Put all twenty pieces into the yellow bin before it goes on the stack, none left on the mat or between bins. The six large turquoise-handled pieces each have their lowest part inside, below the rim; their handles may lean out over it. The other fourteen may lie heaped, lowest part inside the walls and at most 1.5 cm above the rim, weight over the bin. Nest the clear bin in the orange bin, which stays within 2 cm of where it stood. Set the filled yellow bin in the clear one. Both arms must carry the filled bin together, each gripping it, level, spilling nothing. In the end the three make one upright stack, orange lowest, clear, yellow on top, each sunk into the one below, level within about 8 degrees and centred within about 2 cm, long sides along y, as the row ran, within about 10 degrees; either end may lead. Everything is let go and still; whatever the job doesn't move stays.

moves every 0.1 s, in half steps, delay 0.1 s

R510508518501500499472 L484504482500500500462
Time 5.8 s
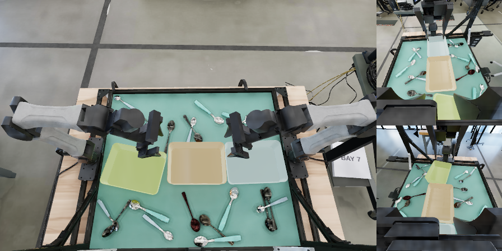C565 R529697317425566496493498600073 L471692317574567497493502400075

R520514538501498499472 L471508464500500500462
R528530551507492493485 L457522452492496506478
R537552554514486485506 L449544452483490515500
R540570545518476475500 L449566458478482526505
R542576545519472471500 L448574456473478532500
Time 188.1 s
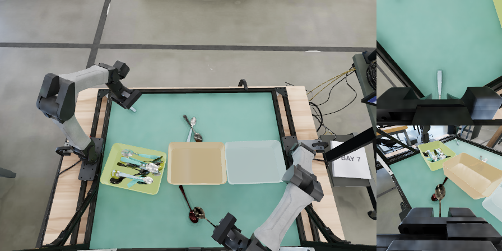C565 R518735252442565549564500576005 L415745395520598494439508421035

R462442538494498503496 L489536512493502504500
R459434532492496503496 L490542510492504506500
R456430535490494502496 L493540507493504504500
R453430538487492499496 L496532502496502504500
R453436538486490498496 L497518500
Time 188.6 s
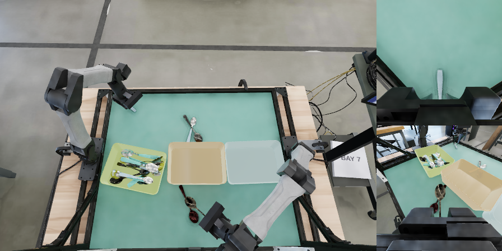C565 R508733261444565550566499575005 L414753397518598489438503422036

R454442537487488496495 L497514497497500503500
R456446535487488496495 L497510494
R457448534486486495495 L496508496
R456448532484484496495 L497504497
R454450534486482498496
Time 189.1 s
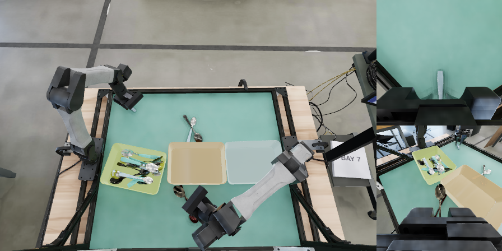C565 R497731272446570546564499577005 L414755397518598488438502422036

R456450532486480498495
R454448531487480499496
R453448530487478502495
R450454530489478503495
R456462532490476502496
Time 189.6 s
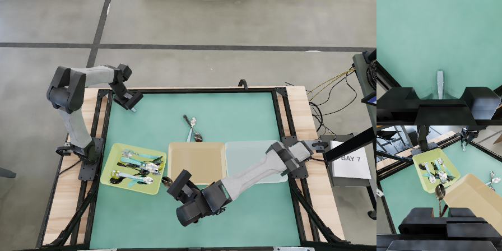C565 R487728282445574539559502581005 L414755397518598488438502422036

R454462531490476502496
R454466531492474503495
R450470530493474504495
R451480531496474504495
R450486530499474504496
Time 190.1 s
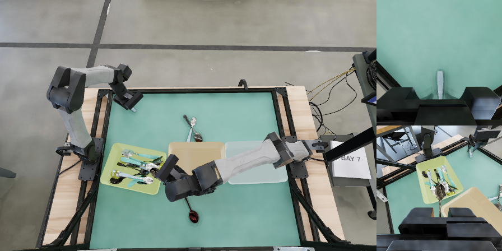C565 R476723292439573530551507586005 L414755397518598488438502422036

R450494530500474503495
R451500531503472503495
R450500533504474504496
R450496533506474505496
R447492533504474507496
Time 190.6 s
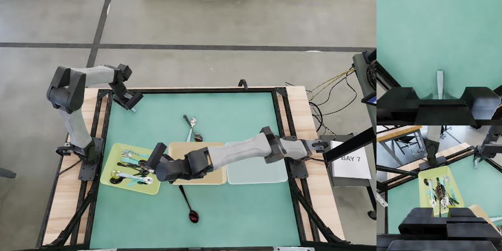C565 R465722301433570525541507591005 L413755397517598488438502422036

R447492533506474508496
R447500533506476508496
R449506531509478508496
R451522528509478508496
R454532525509478508496
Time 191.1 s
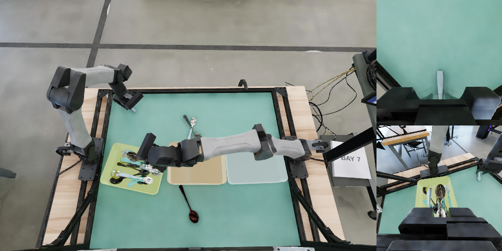C565 R454722311426564521532506595005 L413755397517598488438502422036

R467548521509480505496
R478570518508482500495
R493588507508484488496
R500582500507486484496
R498572496504488487496
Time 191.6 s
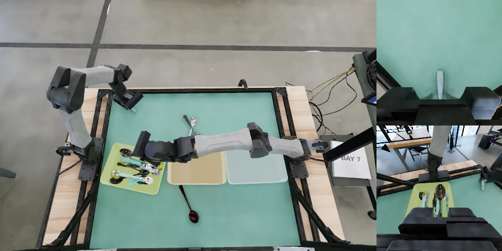C565 R448730316422560520526502597005 L413755397517598488438502422036

R498542493501490493496
R496520493500492497496
R493508496499494499495
R493510496
R496520496498496496496
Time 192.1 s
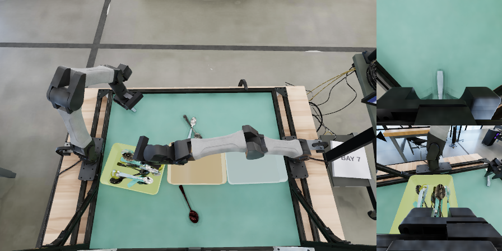C565 R448738316425563518523499597005 L413755397517598488438502422036

R498524496500496494496
R497522494498494496496
R496518496498494496495
R496512496
R496508493
